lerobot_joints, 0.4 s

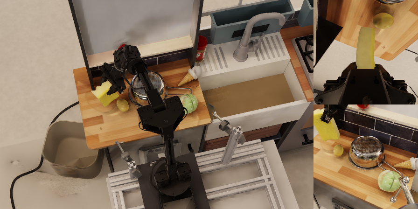R joints 6 8 15 32 72 58, 298 124 135, -11 48 -87, -90 -43 -12, 25. Camera -360 126 1360, 42 -9 -90, -22 -98 0
{"j1.pos": 6.5, "j2.pos": 8.5, "j3.pos": 15.1, "j4.pos": 32.2, "j5.pos": 72.0, "j6.pos": 57.9, "grip.pos": 51}

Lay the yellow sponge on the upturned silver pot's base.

{"j1.pos": 10.5, "j2.pos": 3.4, "j3.pos": 13.3, "j4.pos": 15.8, "j5.pos": 69.8, "j6.pos": 67.7, "grip.pos": 28}
